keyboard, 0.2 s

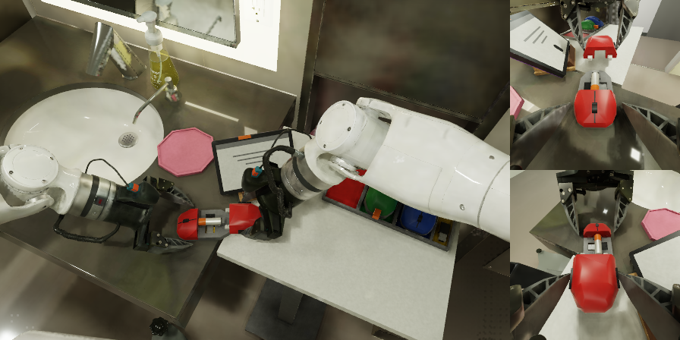R -19 646 335, -58 82 -1, -3 0 100, 63. L -139 687 337, 78 63 3, 4 1 -100, 85. Camera 705, 0 83 57, 100 0 0

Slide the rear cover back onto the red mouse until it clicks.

R> a22 r5 w3 x41 L> d4 f3 x1
